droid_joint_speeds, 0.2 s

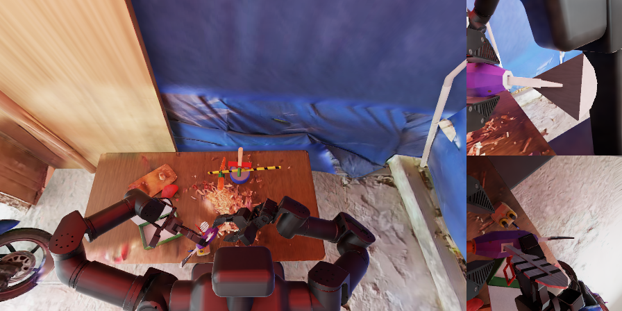R joints -40 -47 56 -143 -4 25 66, 226 75 229, -19 69 -69, 64 62 45, 65. L joints 53 111 34 -120 -70 -51 44, 192 142 201, -42 -83 -38, 34 24 -91, 44. Camera 64 8 1268, 45 1 -90, -1 -100 -1

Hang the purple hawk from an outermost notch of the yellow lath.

[-0.05, 0.08, 0.09, 0.03, 0.07, 0.07, 0.04, 0.39, 0.05, 0.02, 0.01, -0.08, -0.11, 0.13, 0.00, 1.00]
